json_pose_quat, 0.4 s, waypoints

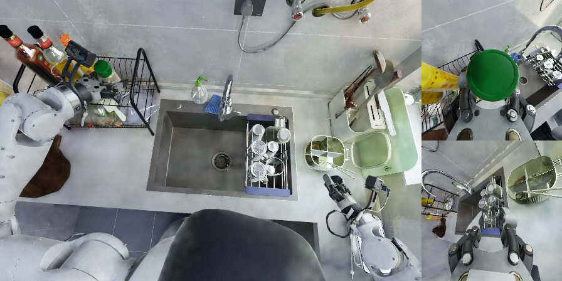R 407 -323 191, 79 47 -40, 14 -76 -63, 32. L 475 421 378, 85 -25 -46, -28 -96 0, 49. Camera 185 38 931, 31 9 -95, 28 -96 0
{"right": {"position": [0.407, -0.323, 0.191], "rotation": [0.331, -0.832, 0.090, -0.437], "gripper": 0.032}, "left": {"position": [0.475, 0.421, 0.378], "rotation": [0.075, 0.845, -0.122, 0.515], "gripper": 0.049}}

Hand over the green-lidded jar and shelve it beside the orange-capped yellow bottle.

{"right": {"position": [0.421, -0.406, 0.152], "rotation": [0.349, -0.784, 0.235, -0.456]}, "left": {"position": [0.527, 0.466, 0.307], "rotation": [-0.002, 0.854, 0.003, 0.520], "gripper": 0.007}}
